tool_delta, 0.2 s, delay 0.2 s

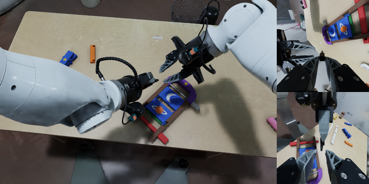R 85 541 304, -65 74 -14, -49 -28 82, 24. L 35 549 288, 58 60 55, -65 75 -13, 13. Camera 745, 0 91 41, 100 0 0

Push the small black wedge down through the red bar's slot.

R469467443491496509501 L510544505462507486487
